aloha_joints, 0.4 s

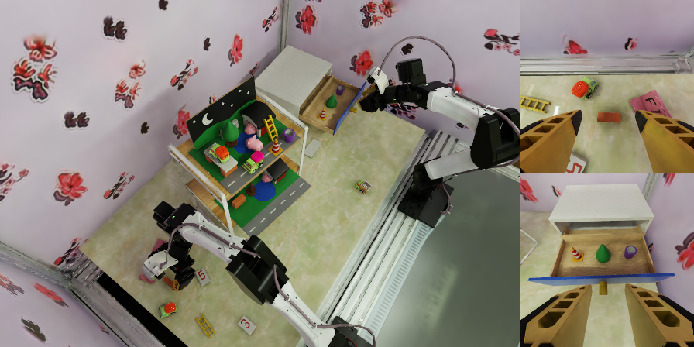R joints -33 67 44 -19 -26 -23, 318 -424 169, 79 1 -61, 2 -100 2, 41. L joints -2 139 119 -68 -44 -89, 473 415 66, 1 70 -71, 100 -2 0, 72. Camera 119 448 1024, 31 -42 -86, -81 -59 0
[-0.032, 2.432, 2.068, -1.192, -0.776, -1.558, 0.77, -0.578, 1.175, 0.767, -0.332, -0.459, -0.408, 0.44]

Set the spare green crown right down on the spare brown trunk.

[-0.032, 2.432, 2.068, -1.192, -0.776, -1.558, 0.76, -0.385, 1.550, 1.260, -0.608, -0.221, -0.285, 0.57]
